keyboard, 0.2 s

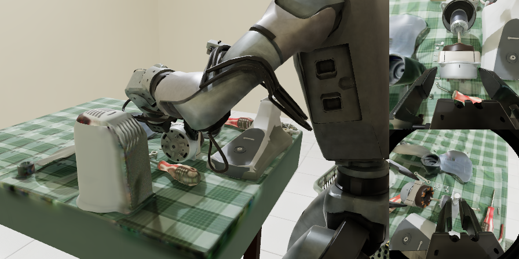R 39 208 886, -69 70 17, 24 0 97, 11. L -36 271 762, 33 72 61, 87 1 -50, 82. Camera 337, 0 32 95, 100 0 0

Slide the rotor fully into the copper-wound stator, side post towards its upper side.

R> a6 f1 s10 e1 x11 L> r2 x11
